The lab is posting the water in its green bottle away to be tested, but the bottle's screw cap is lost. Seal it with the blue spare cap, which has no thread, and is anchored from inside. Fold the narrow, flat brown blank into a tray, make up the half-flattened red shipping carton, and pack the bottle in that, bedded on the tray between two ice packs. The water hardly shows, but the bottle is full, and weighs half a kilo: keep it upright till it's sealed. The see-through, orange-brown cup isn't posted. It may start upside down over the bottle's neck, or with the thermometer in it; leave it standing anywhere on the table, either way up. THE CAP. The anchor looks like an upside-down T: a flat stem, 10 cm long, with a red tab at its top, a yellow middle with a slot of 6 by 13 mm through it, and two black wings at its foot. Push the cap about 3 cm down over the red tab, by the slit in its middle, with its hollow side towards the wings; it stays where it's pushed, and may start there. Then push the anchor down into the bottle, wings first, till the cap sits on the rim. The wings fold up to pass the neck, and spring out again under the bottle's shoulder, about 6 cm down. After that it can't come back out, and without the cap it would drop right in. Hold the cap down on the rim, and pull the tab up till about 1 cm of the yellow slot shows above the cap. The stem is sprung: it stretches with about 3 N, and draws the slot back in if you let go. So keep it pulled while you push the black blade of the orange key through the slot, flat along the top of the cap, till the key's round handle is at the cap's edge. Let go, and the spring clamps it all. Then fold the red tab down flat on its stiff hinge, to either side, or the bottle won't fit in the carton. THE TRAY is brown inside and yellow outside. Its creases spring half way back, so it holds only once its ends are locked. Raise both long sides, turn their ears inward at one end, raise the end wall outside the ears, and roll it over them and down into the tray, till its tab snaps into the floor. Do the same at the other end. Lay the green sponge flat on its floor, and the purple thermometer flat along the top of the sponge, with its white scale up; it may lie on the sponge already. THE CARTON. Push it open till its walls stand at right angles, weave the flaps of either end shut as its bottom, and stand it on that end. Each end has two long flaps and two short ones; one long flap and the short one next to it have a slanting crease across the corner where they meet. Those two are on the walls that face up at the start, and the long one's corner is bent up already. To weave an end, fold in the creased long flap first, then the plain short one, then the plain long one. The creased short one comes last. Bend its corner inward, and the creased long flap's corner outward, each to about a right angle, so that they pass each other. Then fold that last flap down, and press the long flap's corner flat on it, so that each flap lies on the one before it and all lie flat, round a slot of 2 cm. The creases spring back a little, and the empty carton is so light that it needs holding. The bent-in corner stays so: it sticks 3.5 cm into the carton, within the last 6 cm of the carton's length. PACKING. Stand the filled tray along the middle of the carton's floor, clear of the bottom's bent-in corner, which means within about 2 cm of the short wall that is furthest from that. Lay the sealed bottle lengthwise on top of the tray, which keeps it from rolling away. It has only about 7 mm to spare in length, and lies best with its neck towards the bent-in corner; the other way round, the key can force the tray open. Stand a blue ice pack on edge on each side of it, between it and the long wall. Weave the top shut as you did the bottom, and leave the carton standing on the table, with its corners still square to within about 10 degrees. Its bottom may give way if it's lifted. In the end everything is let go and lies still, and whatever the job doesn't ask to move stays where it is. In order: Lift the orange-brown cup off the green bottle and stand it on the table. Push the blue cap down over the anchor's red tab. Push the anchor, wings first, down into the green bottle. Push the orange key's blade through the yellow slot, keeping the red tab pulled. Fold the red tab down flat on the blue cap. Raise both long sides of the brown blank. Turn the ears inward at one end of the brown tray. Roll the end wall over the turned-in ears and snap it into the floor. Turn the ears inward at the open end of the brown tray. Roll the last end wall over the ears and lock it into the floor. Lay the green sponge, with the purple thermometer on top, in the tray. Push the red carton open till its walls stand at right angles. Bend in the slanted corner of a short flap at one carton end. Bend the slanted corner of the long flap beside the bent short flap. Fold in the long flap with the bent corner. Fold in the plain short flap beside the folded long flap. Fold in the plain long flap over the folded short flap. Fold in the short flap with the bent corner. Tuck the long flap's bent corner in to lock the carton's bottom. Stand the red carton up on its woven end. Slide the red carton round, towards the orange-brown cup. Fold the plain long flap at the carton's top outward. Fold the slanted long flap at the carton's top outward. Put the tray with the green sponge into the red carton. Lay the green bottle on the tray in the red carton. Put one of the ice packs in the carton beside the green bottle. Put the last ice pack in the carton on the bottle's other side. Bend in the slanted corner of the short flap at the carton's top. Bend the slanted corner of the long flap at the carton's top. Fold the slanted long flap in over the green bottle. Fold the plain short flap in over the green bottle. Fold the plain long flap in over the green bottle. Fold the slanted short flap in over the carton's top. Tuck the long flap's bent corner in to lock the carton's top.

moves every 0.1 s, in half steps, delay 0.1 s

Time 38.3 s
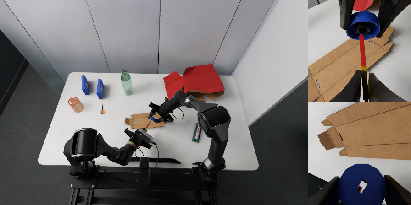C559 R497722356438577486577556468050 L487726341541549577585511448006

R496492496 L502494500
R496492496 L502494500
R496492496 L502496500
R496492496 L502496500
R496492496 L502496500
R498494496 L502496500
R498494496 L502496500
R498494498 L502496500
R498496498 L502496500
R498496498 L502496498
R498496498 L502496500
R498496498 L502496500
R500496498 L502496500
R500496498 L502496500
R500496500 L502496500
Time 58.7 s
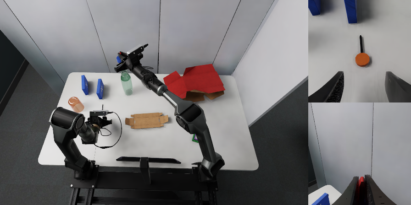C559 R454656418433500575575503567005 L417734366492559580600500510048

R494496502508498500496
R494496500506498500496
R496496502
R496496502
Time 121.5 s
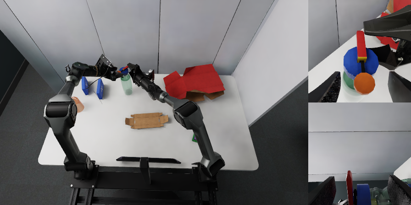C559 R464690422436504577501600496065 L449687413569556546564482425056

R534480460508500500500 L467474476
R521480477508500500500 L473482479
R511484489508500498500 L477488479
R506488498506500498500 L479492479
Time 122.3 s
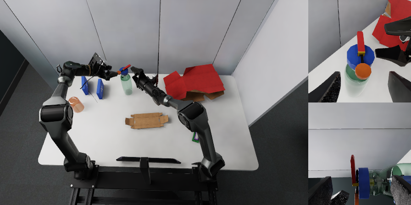C559 R469689415436503576500600497069 L443680409569555547564483425056

R504490502 L481496483
R504490502 L483496485
R504490502 L487498489
R504492502 L492502490
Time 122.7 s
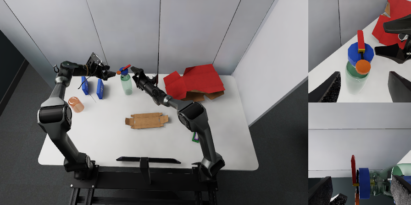C559 R469688415436502577500600497069 L441679408569555546564483425056

R502494502 L494502492
L496502492
L496502492
L496502492
L494502492
L494502492
L496504494
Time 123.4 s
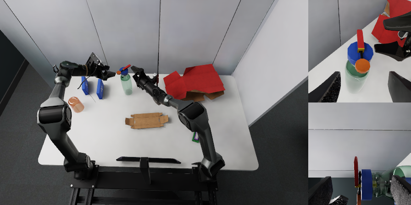C559 R469688415436502577501600499069 L441679408569555546564483425056

L496504494
L496504494
L496504496
L496504496
L498502496
L498502496
L496504496
L496502496
L496502496
L498502496
R510504498501502488495 L493524472489502511512
R518508493501504476495 L487544449479504519512
R520514493501504472500 L489548442475504521506
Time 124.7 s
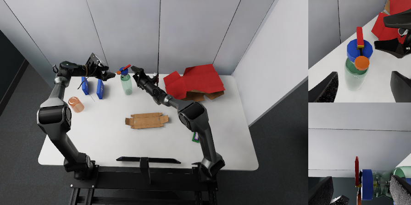C559 R470687415436502577504600500066 L440680406568558545564482425064

R524522493498504468500 L491554436475504523500
R528530493498504466500 L491558432475506525500
R528530493496504466500 L493556434477506523500
R528530493498504466500 L491556432477508525500
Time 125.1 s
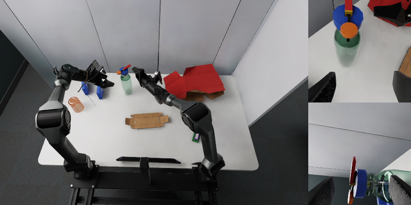C559 R473688414438511578521598503065 L438688396560572535565481426067

R528528491498504466500 L488558428479508529500
R528528491498504468500 L491554432481508527500
R532530490500502466500 L495558432481510531500
R535532488500502462500 L497560434482514533500
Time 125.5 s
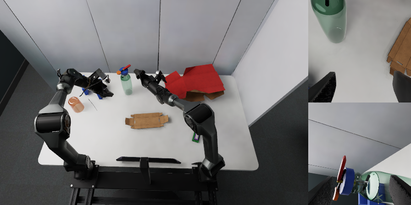C559 R477690412441520578539592506065 L436696385551583524564482425067

R530528491498502468500 L497550448485512527500
R531530488498500466500 L512548457487518529500
R535532488498498462500 L524548463489522531500
R541536486500496456500 L538552464490530535500
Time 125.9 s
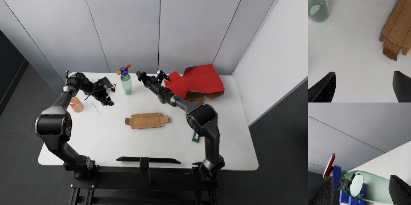C559 R481692411445529579556582509065 L438704376539591511559485421067

R545536484500494452500 L540556464490532535500
R545538482498492452500 L540560468492534536500
R545538482498492452500 L541558472494534536500
R543538480498490454500 L541556474496534536500
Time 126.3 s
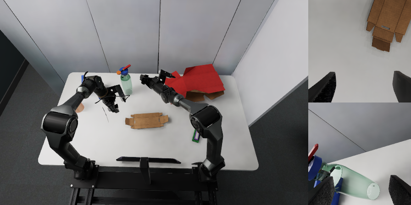C559 R488695409451540577575565514065 L445712369522597500545490411067

R543538480496488454500 L541554476498534534500
R545538480494484456500 L539550478502534534500
R545538478494482454500 L541546482504536534500
R545538476494480456500 L541546482506536534500
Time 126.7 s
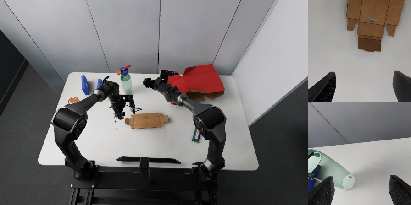C559 R495699407456551574587544521065 L453720363503600495527494404067

R543538474494478456500 L541546484506538534500
R532538468492474458500 L528532493505526524500
R522536463490472460500 L512516501505512512500
R512536455488470465500 L502506510504504504500
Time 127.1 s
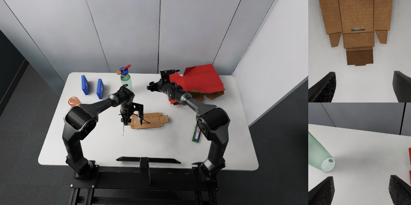C559 R501702404461562568592522533065 L459726360487599497510498400067

R506534452490468466500 L500504510
R502532452490464468500 L500504510
R500532450489464471500 L500504510
R499532448489462473500 L500504510
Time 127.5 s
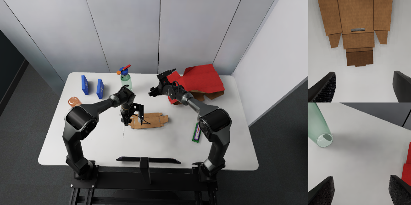C559 R502706398461571559586505550065 L459726360487599497509499400067

R500530450489462475500 L500504510
R500528450489462477500 L500502510
R498528450487462477500 L500502508
R498526450487460479500 L500502504
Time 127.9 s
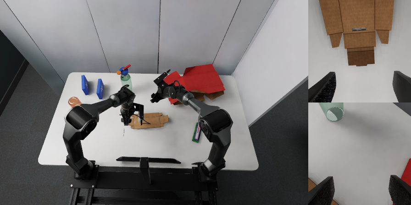C559 R503709391461579548573494569065 L459726360486599498509499400067

R498524450487458481500 L500502504
R496524450487458485500 L500502504
R496524450487458487500
R496526450487458487500
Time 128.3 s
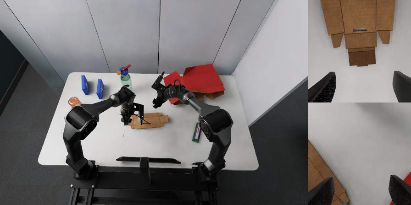C559 R503712384461585535553490584065 L459726360486599498509500400067

R496526450485456489500
R496528450485456489500
R495530448484454491500
R494528460486470495500
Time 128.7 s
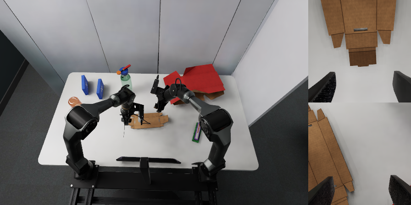C559 R503714378460589522529489595065 L459726361486599498508500400067

R494526462486472497500
R494524464486474499500
R494522464484474499500
R495520470486482499500
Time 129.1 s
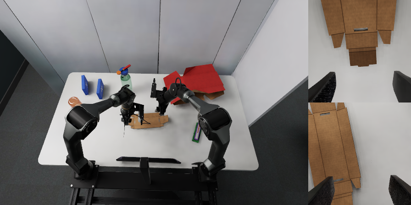C559 R503716374460591513512491599065 L459726361486599499508500400067

R495518472486484501500
R495518472486484501500
R497520470486482501500
R496520468486482499500
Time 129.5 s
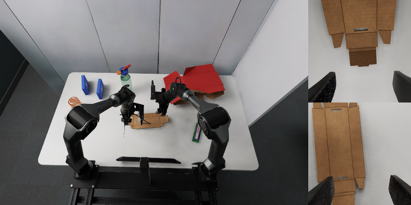C559 R503717371459591507501493600065 L459726361486599499508500400067

R495518470486484501500
R495516476488490501500
R495512480488496501500
R495512484488500501500
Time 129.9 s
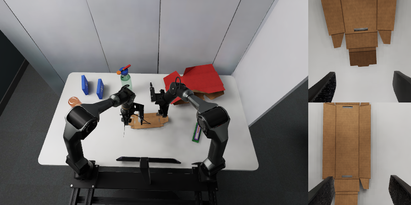C559 R503718369460592502493495600065 L459726361486599499508500400067

R495512486488500501500
R495512486490502500500
R495512486490502500500
R495512484490502500500
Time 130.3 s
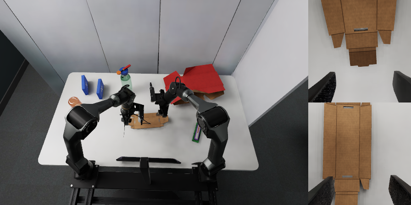C559 R503718369460592501492495600065 L459726361486599499508500400067

R495512484490502500500
R495512486490502500500
R495512484490502500500
R495512484490502500500
R495512484490502500500
R495512484490502500500
R495512484490502500500 L498526500
R495510486490502500500 L498546500
R497508488492500500500 L496558500
R500506490 L492552494
R498504494 L492544492
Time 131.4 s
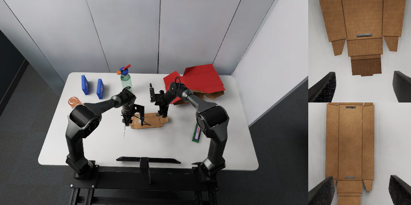C559 R503719368460591499492498600065 L460732362487599500508501400067

R498504494 L490536492
R500504494 L490532492
R500502494 L490526492
R500502494 L490522494
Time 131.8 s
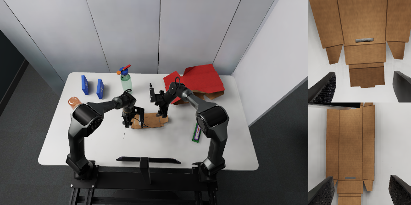C559 R503719368460591499492498600065 L459738361487599499508501400067

R500502494 L490522494
R498502494 L488522493
R500502494 L488524493
R500502496 L488520493
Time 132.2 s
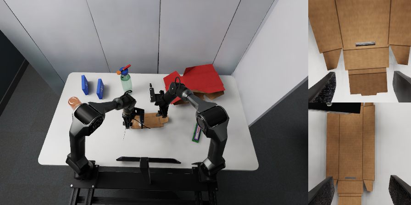C559 R503719368460591499492498600065 L459740361487599500508501400067

R500502496 L488514493
R498502496 L488508493
R500502496 L488506493
R500502496 L490506492
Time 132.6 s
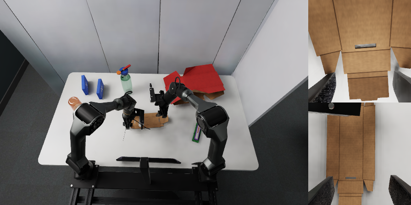C559 R503719368460591499492498600065 L459742361487599500508501400067

R498502496 L490506492
R498502496 L492504494
R500502496 L492502496
R500502496 L492502496
R500502496 L494502496
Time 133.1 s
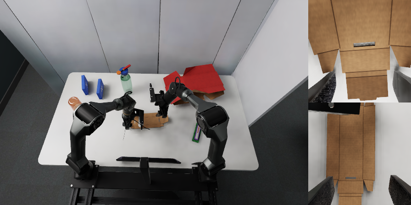C559 R503719368460591499492498600065 L458742361487599499508500400067

R498502496 L496502496
R498502496 L496502496
R500502496 L496502498
R500502496 L496502498
R500502496 L496502496
L496502498
L498502498
L496502496
L498502498
hold
L498500498500500500494
L498500498500500500494
L498500498500500500488
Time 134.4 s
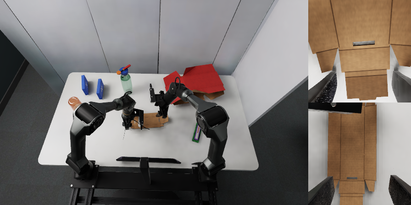C559 R503719368460591498492499600065 L458742361486599499508500400064

L496500498498500502488
L496500498498500502488
L498500498500500500488
L498500498500500500488
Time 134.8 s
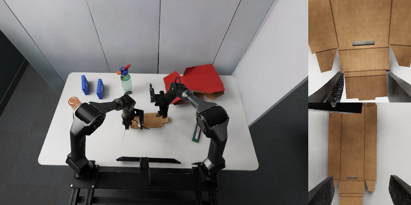C559 R503719368460591498492499600065 L458742361486599499508500400047

L498500498500500500488
L498500498500500500494
L498500498500500500494
L498500498500500500494
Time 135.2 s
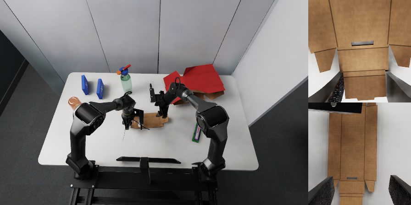C559 R503719368460591498492499600065 L458743361486599499508500400046

L498500498498500500504
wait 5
L500496504514506501500
L500492510526512503500
L501486512538514502500
L507482512544514500500
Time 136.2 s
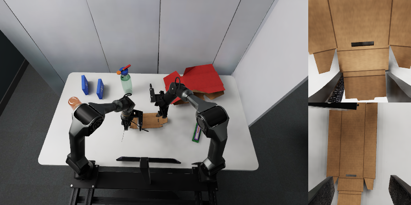C559 R503719368460591498492499600065 L456743361485599506506507400046

L508482508546508498500
L510480506546504496500
L510480502546502496500
L510478500546502496500
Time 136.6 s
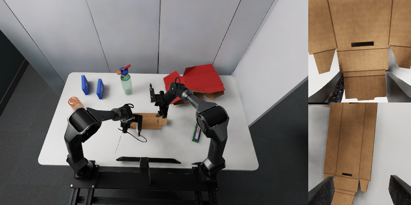C559 R503719368460591498492499600065 L456741362484594530500530405046

R500508496500506500500 L512480499540502496500
R502514492500510500500 L512482501532502494500
R502516494500512502500 L512486501524502495500
R500512498504510502500 L510486500520500495500
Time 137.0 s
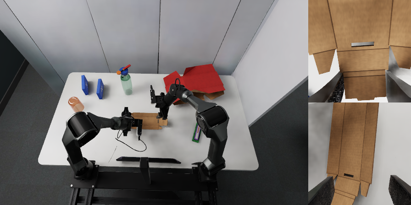C559 R504722365460592496495502600065 L456739362485586549499549413046

R498506500506510502500 L510488498518500495500
R496500504506508502500 L506488498514500497500
R496494506506506502500 L504484498522500499500
R496488508508502504500 L502480496534500498500
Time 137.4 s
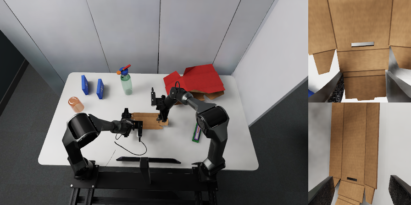C559 R504725364460592497500503600065 L457738361486582556500556417046

R496488508508502504500 L502482498528500499500
R496488508506500502500 L504486502518500497500
R496488510506500502500 L504492502508500500500
R496488510506500502500 L500496500
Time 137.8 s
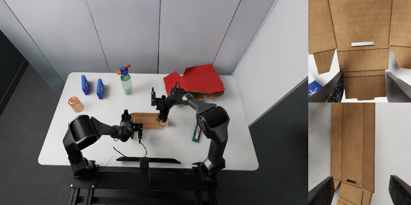C559 R504725364460592498501503600065 L457736361487575565500565424046

R496490510506500502500
R496488510506500502500
R496490510506500502500
R496488510506500502500
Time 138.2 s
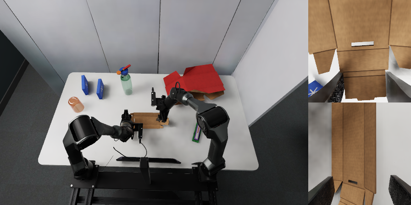C559 R504725364460592498501503600065 L458736361487575565501566425046

R496488510506500502500
R496490510506500502500
R496488510506500502500
R496488510506500502500
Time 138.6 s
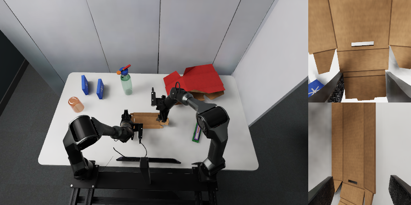C559 R504725364460592498501503600065 L458736361487574566500567425046

R496488510506500502500
R495498512508500502500
R495504514510498502500
R495510512512498501500
R496516508508498500500
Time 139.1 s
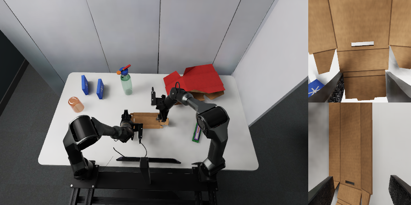C559 R504725365459591500502500600065 L457736361487574566500567426046

R496518504
R498520504
R498520502
R498516502
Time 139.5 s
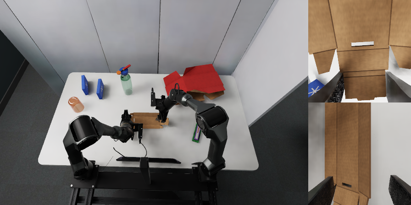C559 R503727365460591502501498600065 L457736361487574566500567426046

R498510502
R500506502
R500506502
R500506502
R500504504
R500504504
R500504502
R500504502
R500506502
R500506502
R500504504
R500504504
R500506500500500500494
R502506498498500500494
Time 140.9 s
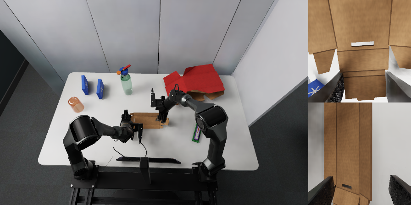C559 R503728365459591502501498600064 L457736361487574566500567425046

R502506498498500500488
R502506498500498500488
R502506498500498500488
R502506500500498500488
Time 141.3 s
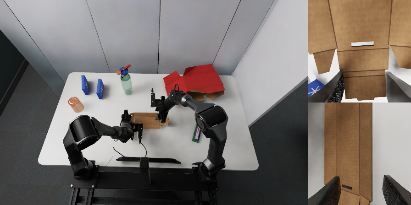C559 R503728365459591502502499600048 L457736361487574566500567425046

R502506500500498500488
R500506500500498500488
R502506500500498498488
R502506500500500498488
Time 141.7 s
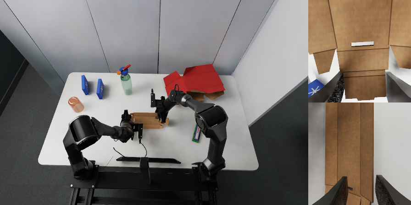C559 R503728365459591501501499600030 L457736361487574566500567425046

R502504502500500498488
R502504502502500498488
R502504502502498498490
R502504502502498498492 L502498502
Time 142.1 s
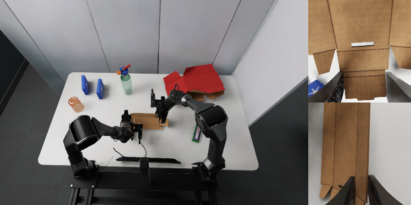C559 R503728365459591502501499600012 L457736361486574566498566425046

R504504502500498498494 L502496504
R504504502500498498495 L502496504
R504504502 L502498502
R502504504 L502498502
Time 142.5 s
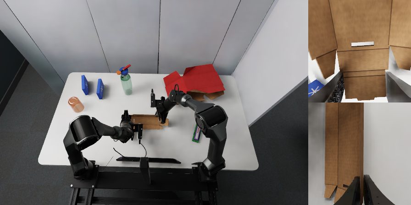C559 R503728364459591500502501600002 L457736361486574566499566425046

R502504506 L502496502
R502504506 L502496504
R502510504502498500504 L502502502
R504516504 L502508502504498498500
R504522504 L502512502
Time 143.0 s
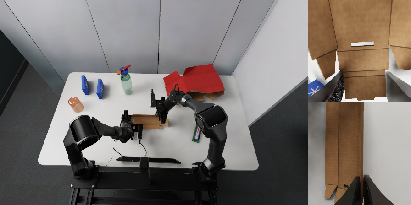C559 R503729364459591500501500600002 L457736361486574566499567425046

R504524504 L502514502
R504526508 L502512504488500499500
R505526512 L502508506474500499500
R505532516 L506508508462502500500
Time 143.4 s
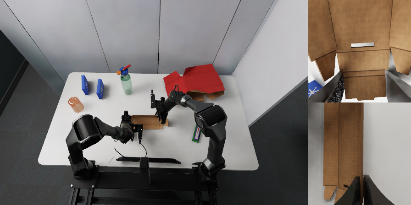C559 R503730364458591500501500600002 L457739361486575565500565424046

R505534516 L506506506456502498500
R505538516 L506506506454502498500
R505538514 L506506504454502496500
R505540512 L506506504456502496500
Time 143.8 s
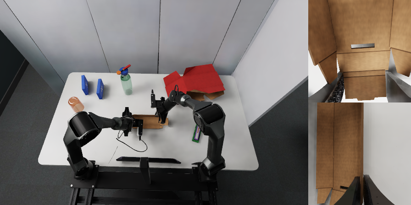C559 R503733366458591501501500600002 L457740362485588545500546411046

R504540510 L506506506460504496500
R506536508 L506504506472504497500
R506536506 L506504506474502497500
R506538506 L506504508472502499500
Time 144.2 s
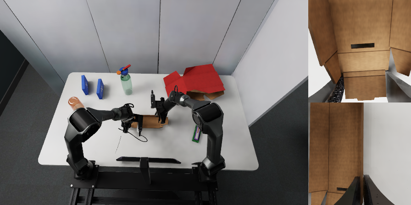C559 R502735367457591501500499600002 L457741362485596526501526403046

R506538506 L504502508472504497500
R506534504 L504502508468504498500
R506528504 L504504508464502498500
R506524502 L504502508474502497500
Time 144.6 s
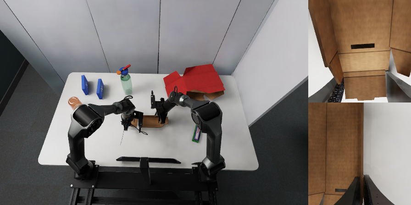C559 R502737368457590501501500600002 L457743362485598508501509400046

R506520502 L504498506488502497500
R506516502 L504498506
R506514502 L504496506
R506514502 L504496506
